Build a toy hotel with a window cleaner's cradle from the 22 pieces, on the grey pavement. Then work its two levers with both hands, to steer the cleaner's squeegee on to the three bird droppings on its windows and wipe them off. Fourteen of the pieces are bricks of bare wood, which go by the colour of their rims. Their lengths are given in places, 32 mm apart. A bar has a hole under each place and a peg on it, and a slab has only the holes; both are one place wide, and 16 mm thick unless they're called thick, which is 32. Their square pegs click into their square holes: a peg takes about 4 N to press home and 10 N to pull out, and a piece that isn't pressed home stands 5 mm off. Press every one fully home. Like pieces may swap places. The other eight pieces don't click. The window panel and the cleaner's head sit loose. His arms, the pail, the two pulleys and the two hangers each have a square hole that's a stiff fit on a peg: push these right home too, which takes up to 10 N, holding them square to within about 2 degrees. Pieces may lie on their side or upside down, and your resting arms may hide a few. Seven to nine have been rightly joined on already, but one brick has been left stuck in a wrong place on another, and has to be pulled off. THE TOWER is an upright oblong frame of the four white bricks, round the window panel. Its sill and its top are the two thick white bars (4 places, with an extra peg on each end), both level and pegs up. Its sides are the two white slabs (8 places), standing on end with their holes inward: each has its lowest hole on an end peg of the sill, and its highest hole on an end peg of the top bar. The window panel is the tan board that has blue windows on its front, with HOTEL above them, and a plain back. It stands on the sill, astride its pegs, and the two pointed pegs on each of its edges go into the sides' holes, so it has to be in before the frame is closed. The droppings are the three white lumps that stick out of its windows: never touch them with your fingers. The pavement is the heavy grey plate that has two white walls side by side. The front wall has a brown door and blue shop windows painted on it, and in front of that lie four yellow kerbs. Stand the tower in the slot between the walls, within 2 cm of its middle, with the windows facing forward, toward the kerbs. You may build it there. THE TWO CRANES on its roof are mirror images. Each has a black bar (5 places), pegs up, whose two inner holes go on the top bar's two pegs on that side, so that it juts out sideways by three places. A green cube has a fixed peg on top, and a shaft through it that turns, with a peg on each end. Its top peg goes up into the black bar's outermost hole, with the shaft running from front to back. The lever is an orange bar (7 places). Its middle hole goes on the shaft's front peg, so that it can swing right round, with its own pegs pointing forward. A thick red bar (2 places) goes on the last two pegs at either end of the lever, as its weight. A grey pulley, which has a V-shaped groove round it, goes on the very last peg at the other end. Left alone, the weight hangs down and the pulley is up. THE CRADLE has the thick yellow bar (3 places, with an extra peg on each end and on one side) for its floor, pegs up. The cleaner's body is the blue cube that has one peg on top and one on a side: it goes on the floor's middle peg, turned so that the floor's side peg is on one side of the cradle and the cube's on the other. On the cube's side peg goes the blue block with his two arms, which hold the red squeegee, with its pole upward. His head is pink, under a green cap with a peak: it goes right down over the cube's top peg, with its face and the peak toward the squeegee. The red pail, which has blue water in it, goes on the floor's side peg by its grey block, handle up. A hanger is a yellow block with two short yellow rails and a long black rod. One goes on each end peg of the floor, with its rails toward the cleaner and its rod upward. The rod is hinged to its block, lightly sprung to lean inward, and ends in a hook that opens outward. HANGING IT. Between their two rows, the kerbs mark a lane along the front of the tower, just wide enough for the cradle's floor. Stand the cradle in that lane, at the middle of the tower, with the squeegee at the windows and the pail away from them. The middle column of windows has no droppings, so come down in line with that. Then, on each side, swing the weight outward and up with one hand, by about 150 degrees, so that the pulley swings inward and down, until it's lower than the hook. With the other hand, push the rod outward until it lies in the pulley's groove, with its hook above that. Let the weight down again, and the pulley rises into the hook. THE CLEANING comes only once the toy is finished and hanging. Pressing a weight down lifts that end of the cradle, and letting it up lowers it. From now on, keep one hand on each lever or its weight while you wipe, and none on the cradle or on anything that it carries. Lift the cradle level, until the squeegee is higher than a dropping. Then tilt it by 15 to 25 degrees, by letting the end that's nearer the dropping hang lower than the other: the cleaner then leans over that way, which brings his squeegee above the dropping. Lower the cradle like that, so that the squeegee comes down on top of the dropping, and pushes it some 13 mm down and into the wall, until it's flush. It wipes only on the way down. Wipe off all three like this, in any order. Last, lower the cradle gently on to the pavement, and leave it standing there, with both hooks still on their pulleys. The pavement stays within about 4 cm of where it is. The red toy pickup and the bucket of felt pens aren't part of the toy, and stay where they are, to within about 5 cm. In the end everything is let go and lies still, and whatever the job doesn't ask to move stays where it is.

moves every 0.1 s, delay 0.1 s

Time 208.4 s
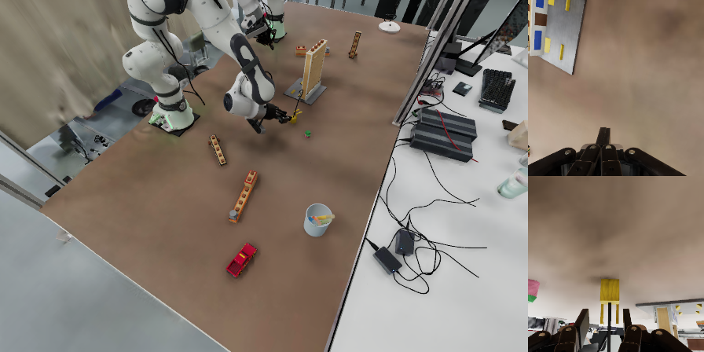C555 R527701479570557543448501585041e432559461 L508677598548588501414547521000e515548686

R500505501 L465498497489503496500
R500503502 L463499499489504498500
R500500502 L461499500488504499500
R500499502 L457500501486504499500
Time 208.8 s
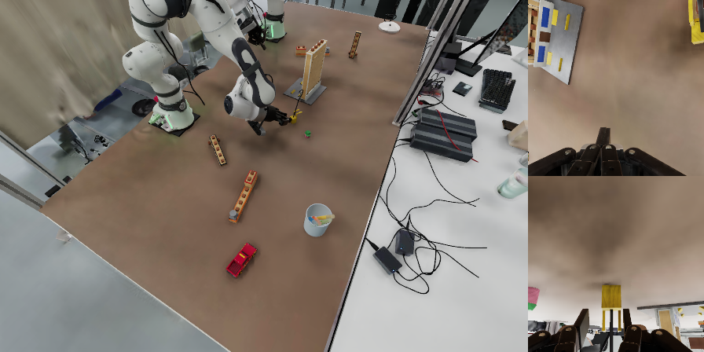C555 R528703479570557543448500585041e433560460 L495677598552585489417553518000e511548687

R499498501 L464499501488504499500
R499498500e499497506 L462499502488504500500
R498498500 L459500501487505501500
R499498500 L455500501486505501500
